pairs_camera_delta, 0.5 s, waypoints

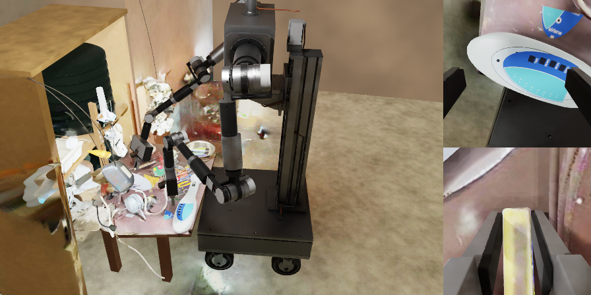R -461 109 2144, -30 89 34, -59 -45 67, 16. L -215 219 1727, 0 82 57, -20 -55 81, 62. Base. Camera 1319, 0 -83 -56

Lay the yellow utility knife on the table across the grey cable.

R: position x=-1 y=+0 z=-3 rotation rx=-0.2 ry=-0.3 rz=+0.3 grip=+14 | L: position x=+0 y=+0 z=+0 rotation rx=-0.2 ry=+0.0 rz=+0.1 grip=+1 | base forward=+0 left=+0 turn_left=+0.0
